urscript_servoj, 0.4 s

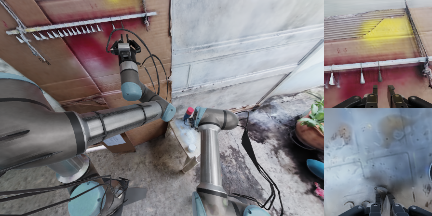R joints 85 0 63 -149 -88 66, 691 -225 2, -7 3 -100, 94 32 -6, 14. L joints 53 -74 110 -242 -38 208, 638 255 974, 92 29 27, 33 -94 -11, 20. Camera 72 -6 1214, 57 11 -81, 12 -99 -6
servoj([1.4835, 0.0028, 1.0973, -2.5985, -1.5440, 1.1589]) # right
rq_move(214) # right
servoj([0.9298, -1.2969, 1.9112, -4.2167, -0.6701, 3.6316]) # left
rq_move(197) # left

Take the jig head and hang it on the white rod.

servoj([1.4805, 0.0030, 1.0922, -2.5826, -1.5371, 1.1555]) # right
rq_move(255) # right
servoj([0.8678, -1.3345, 2.0445, -4.1475, -0.6367, 3.3262]) # left
rq_move(198) # left
